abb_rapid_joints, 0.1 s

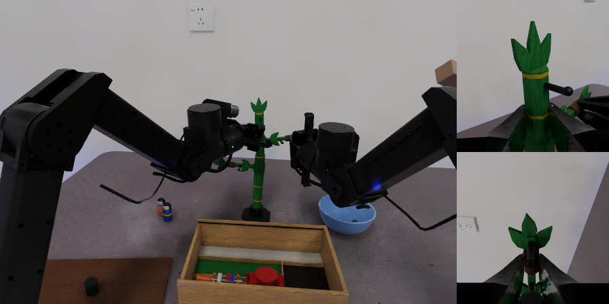R joints 26 112 66 49 4 87, 525 -63 224, 93 37 2, 3 -4 -100, 13. L joints -28 111 71 44 6 -1, 512 19 252, 84 -55 3, -55 -83 3, 20. Camera -195 -17 478, 92 14 -38, 15 -99 0
T_ROB_R: MoveAbsJ [25.8,111.9,65.5,49.4,3.6,86.9], vmax, fine, tool0;
T_ROB_R: g_MoveTo 13.2;
T_ROB_L: MoveAbsJ [-27.8,110.9,70.8,43.7,6.1,-1.2], vmax, fine, tool0;
T_ROB_L: g_MoveTo 19.6;

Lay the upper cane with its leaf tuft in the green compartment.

T_ROB_R: MoveAbsJ [24.8,110.7,64.0,49.7,5.5,86.9], vmax, fine, tool0;
T_ROB_R: g_MoveTo 0.0;
T_ROB_L: MoveAbsJ [-28.0,110.8,70.6,43.4,4.0,-1.3], vmax, fine, tool0;
T_ROB_L: g_MoveTo 7.1;
